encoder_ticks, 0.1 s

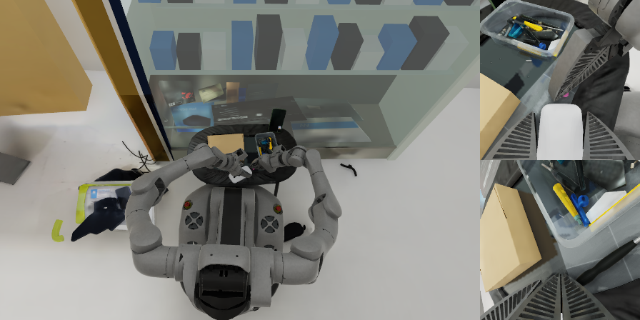R joints -38 -35 -45 -55 132 -57 -37, 624 -90 18, 26 59 -76, -31 -70 -65, 0. L joints 25 30 72 -88 -61 57 -3, 592 -55 21, 31 -45 -84, -82 -57 0, 72. Camera -157 -29 1326, 53 0 -85, 5 -100 2
1616,1648,1541,1420,3552,1402,1629,0,2335,2385,2871,1050,1357,2696,2010,72

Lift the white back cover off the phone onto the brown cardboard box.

1616,1647,1540,1417,3549,1403,1627,0,2336,2381,2872,1054,1359,2693,2011,63
